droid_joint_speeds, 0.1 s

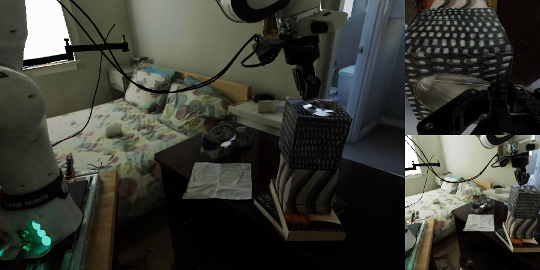R joints 34 13 -39 -114 10 138 8, 651 -38 302, 23 -3 -97, 29 96 4, 10. Camera 267 -551 525, 20 88 -44, 97 -25 -6

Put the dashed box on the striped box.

[-0.03, 0.00, 0.04, 0.00, -0.01, 0.00, 0.01, 1.00]
